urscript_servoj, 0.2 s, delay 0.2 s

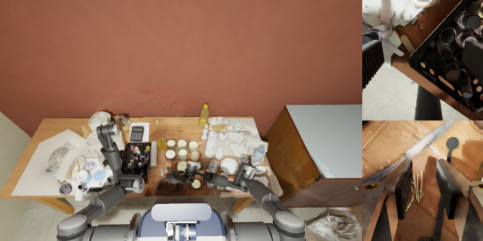R joints -46 93 22 -98 23 87 37, 407 82 78, 41 37 -83, 65 -76 -1, 25. L joints -130 -106 88 -103 23 146 -31, 450 410 172, -7 0 -100, 65 -76 -5, 74. Camera -68 1 1277, 62 -1 -79, -2 -100 0
servoj([-0.7943, 1.6274, 0.3902, -1.7096, 0.4044, 1.5120, 0.6466]) # right
rq_move(171) # right
servoj([-2.2752, -1.8474, 1.5274, -1.7936, 0.4036, 2.5489, -0.5372]) # left
rq_move(4) # left

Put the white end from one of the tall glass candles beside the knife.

servoj([-0.6530, 1.4829, 0.5780, -1.6657, 0.6653, 1.5539, 0.4616]) # right
rq_move(166) # right
servoj([-2.2793, -1.8453, 1.5265, -1.7879, 0.4029, 2.5461, -0.5384]) # left
